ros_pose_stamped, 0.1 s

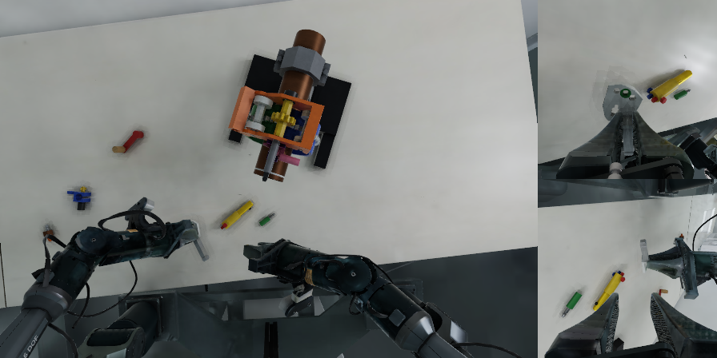R 163 22 129, 10 76 -64, 8 64 76, 36. L 187 179 59, -7 -53 -84, 44 -77 45, 13. Camera 296 -17 696, 2 1 -100, -5 -100 -1
right_pose: {position: {x: 0.1631, y: 0.0223, z: 0.1289}, orientation: {x: 0.057, y: 0.905, z: 0.421, w: 0.030}}
right_gripper: {position: 0.0363}
left_pose: {position: {x: 0.1873, y: 0.1789, z: 0.0586}, orientation: {x: 0.937, y: 0.210, z: -0.094, w: 0.262}}
left_gripper: {position: 0.0129}

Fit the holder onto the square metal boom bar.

left_pose: {position: {x: 0.1801, y: 0.1536, z: 0.0677}, orientation: {x: 0.894, y: 0.309, z: -0.146, w: 0.289}}
left_gripper: {position: 0.0000}
